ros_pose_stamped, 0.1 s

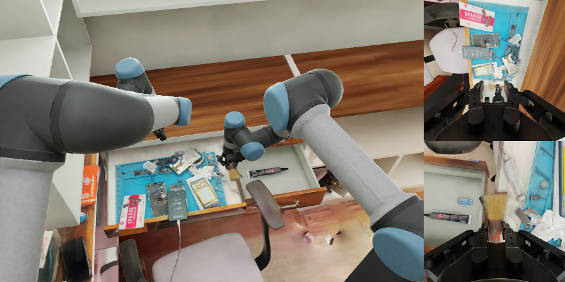R 674 -201 198, 0 0 -100, 12 99 0, 24. L 684 75 532, -3 -21 -98, 99 -14 0, 42. Camera -119 229 1431, 59 -25 -77, -39 -92 0
right_pose: {position: {x: 0.6743, y: -0.2014, z: 0.1979}, orientation: {x: 0.058, y: 0.998, z: -0.001, w: 0.000}}
right_gripper: {position: 0.0235}
left_pose: {position: {x: 0.6845, y: 0.0747, z: 0.5322}, orientation: {x: 0.749, y: 0.654, z: -0.080, w: 0.070}}
left_gripper: {position: 0.0419}

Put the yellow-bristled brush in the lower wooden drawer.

right_pose: {position: {x: 0.6727, y: -0.2056, z: 0.2168}, orientation: {x: 0.046, y: 0.999, z: -0.001, w: 0.000}}
right_gripper: {position: 0.0000}
left_pose: {position: {x: 0.6845, y: 0.0747, z: 0.5321}, orientation: {x: 0.749, y: 0.654, z: -0.081, w: 0.070}}
left_gripper: {position: 0.0420}
